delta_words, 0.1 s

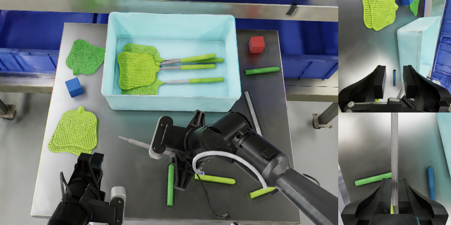R 39 740 235, -31 94 15, 27 -6 96, 8. L -122 723 205, 17 58 79, 11 -81 58, 27. Camera 842, 3 91 41, 100 -3 0

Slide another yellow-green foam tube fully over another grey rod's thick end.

R left 28 up 10 away 3 tipaway 1 ccw 2 tipleft 1 close 8 L right 3 up 18 away 12 tipaway 8 cw 3 tipleft 4 close 1
